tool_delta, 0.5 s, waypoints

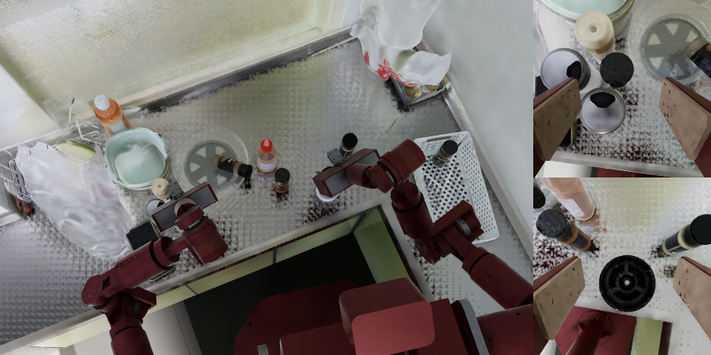R 155 1320 426, -22 91 36, 86 0 51, 62. L -208 1334 352, -20 91 36, 87 0 50, 54. Camera 1497, 0 96 29, 100 0 0

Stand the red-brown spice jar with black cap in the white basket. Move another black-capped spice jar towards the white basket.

R521410532510500480501 L502499499500501499499
